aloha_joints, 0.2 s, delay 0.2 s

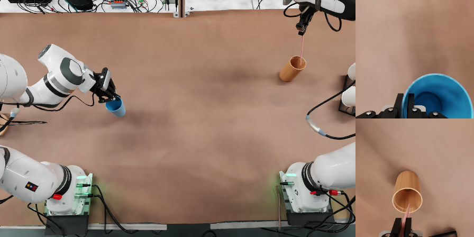R joints 2 14 5 -98 -13 102 -39, 586 -510 291, -14 -23 -96, 77 -63 4, 8. L joints -27 -3 7 -153 -51 143 122, 365 312 127, -10 -48 -87, -99 16 2, 9. Camera -76 22 1048, 34 1 -94, -1 -100 -1
[-0.471, -0.056, 0.120, -2.668, -0.885, 2.494, 2.129, 0.10, 0.042, 0.246, 0.086, -1.717, -0.234, 1.777, -0.675, 0.09]

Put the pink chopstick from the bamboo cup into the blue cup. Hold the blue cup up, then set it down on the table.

[-0.464, -0.153, 0.114, -2.626, -0.753, 2.400, 1.930, 0.00, 0.033, 0.167, 0.106, -1.644, -0.109, 1.690, -0.741, 0.00]
